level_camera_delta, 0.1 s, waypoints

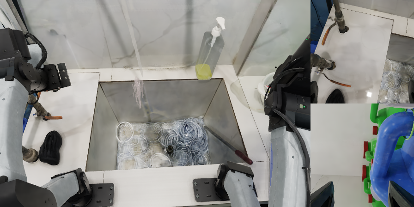R 425 281 231, 100 0 -6, 0 100 -6, 59. L -328 469 395, -18 78 60, 95 -1 30, 98. Camera 721, 0 83 55, 100 0 0

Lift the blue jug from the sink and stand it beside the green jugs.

R497486496508497498500 L501500500500499501501
